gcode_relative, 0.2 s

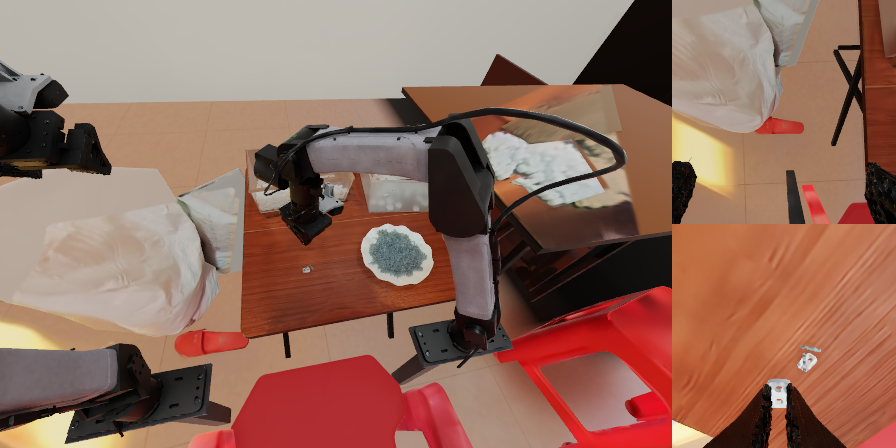R 256 -4 81, -2 0 -100, -81 -59 1, 10. L 273 348 306, 44 -2 -90, -3 -100 1, 94. Camera -104 28 577, 62 -17 -77, -19 -98 7

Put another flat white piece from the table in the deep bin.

T1 G91 G1 X0.5 Y0.2 Z-0.3 A0.0 B0.0 C0.0 S6.9
